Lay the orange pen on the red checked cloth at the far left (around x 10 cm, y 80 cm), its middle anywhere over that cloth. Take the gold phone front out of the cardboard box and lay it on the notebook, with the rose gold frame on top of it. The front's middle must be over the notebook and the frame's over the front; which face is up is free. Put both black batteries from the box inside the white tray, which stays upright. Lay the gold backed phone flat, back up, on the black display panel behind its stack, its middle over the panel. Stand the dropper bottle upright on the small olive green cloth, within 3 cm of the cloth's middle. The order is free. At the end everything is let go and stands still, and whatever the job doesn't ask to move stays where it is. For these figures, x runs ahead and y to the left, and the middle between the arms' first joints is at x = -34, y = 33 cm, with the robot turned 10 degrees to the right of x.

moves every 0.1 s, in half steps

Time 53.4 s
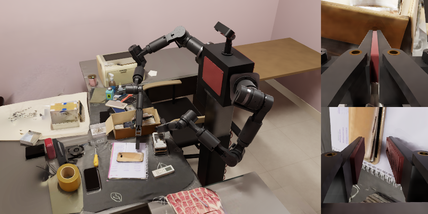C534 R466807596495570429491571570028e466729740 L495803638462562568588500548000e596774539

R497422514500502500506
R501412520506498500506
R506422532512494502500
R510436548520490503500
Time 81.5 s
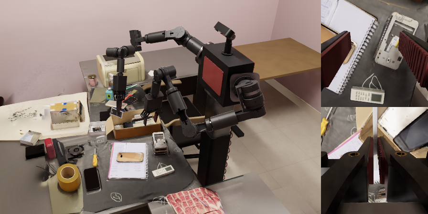C534 R432775646492589456557541572004e459713761 L486765605487597520587501549059e537730543

R388542487508566495496e501522432
R396546494508566496496e504518429
R407544498507564498496e505516432
R421544506507558498496e508512435
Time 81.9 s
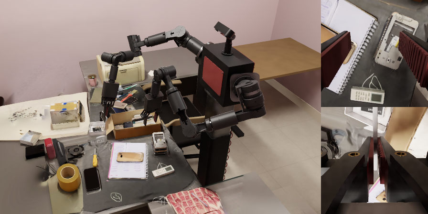C534 R410784646476592468586535538004e460717748 L486765605487597520587501549059e537730543

R437538509507550498496e509510439
R452532510506542500496e508506448
R467522509506532502496e508504460
R483512507504518501496e504502476
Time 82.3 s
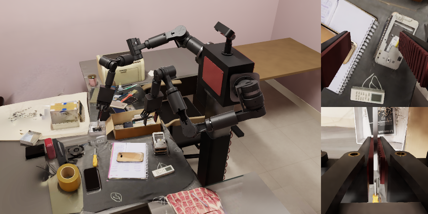C534 R401790648469593480593534514004e461718739 L486765605487597520587501549059e537730543

R494504500502506501496e502500490
hold
hold
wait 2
R489516496e504508495
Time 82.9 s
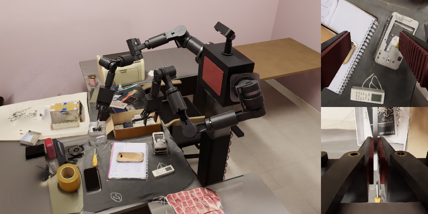C534 R400791648468593481593534513004e462719737 L486765605487597520587501549059e537730543

R463556491e513522477
R450592492e519532466
R464584500e518528473
R489544502e509516488
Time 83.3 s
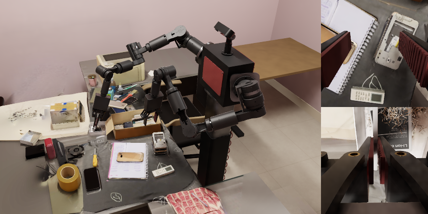C534 R393805648468593482593534512004e465723732 L486765605487597520587501549059e537730543

R500512500
hold
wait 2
R500502500
R500504500
